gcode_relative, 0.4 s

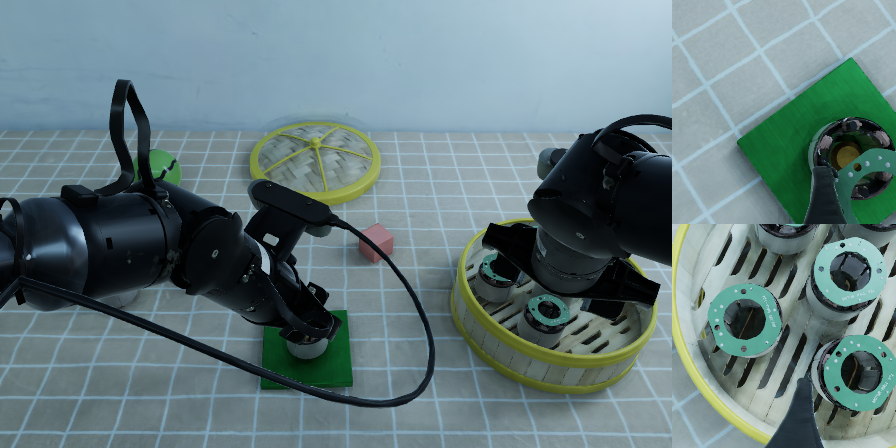R 359 -206 123, 41 -27 -87, -53 -85 1, 59. L 352 56 91, 41 -28 -87, -57 -82 0, 42. Camera 11 20 514, 75 -1 -67, -1 -100 1

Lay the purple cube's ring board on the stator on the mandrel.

T1 G91 G1 X0.0 Y0.0 Z0.0 A0.0 B0.0 C0.0 S60.1
T2 G91 G1 X7.3 Y-6.1 Z-5.6 A0.0 B0.0 C0.0 S34.1
